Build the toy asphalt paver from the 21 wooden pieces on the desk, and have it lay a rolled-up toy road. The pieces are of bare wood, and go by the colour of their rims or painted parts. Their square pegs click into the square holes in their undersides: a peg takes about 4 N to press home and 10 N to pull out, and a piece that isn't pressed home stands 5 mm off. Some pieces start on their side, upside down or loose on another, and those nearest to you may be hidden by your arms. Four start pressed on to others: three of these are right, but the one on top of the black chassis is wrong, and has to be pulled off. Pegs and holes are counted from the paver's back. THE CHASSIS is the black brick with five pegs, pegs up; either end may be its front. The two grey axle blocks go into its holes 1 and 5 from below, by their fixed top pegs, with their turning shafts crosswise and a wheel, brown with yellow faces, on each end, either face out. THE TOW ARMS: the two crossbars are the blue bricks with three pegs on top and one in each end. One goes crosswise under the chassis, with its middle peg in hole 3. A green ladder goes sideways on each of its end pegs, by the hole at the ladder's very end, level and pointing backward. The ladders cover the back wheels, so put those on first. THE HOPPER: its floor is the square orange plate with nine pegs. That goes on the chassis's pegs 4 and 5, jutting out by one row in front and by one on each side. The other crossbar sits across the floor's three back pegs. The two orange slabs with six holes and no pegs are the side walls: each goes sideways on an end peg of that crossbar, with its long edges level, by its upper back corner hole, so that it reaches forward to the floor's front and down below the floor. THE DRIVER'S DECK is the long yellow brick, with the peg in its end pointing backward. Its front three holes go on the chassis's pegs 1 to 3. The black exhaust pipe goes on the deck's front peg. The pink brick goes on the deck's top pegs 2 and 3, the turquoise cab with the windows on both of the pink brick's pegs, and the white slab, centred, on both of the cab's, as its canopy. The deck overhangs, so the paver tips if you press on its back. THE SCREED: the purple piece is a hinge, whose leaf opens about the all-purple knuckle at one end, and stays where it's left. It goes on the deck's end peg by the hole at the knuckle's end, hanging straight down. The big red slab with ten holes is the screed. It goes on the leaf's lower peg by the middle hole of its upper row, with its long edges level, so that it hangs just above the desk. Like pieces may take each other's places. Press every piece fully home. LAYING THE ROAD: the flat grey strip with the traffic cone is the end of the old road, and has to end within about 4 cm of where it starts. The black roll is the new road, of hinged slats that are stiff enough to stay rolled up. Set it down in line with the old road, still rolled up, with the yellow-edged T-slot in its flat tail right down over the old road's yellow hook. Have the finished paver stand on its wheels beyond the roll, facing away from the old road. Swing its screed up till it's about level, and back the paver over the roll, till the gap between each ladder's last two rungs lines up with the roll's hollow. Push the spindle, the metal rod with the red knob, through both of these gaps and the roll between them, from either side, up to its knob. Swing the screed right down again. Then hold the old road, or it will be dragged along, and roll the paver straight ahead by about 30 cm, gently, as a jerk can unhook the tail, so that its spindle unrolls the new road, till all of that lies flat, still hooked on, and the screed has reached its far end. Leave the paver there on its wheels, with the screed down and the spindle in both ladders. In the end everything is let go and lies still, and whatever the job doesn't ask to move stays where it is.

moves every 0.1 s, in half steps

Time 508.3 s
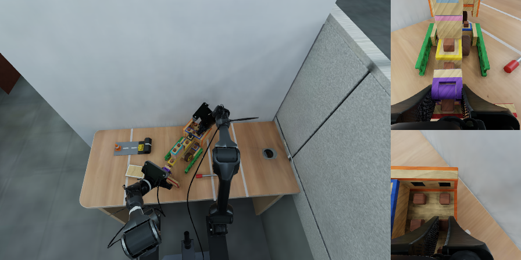C556 R506732415460587528556499583013 L464735351544559567584498446031

L504496503501498493490
L504496503501498493490
L505496502501498493490
L505496502501498493490
L505496502499500494490
L499496494498498492490
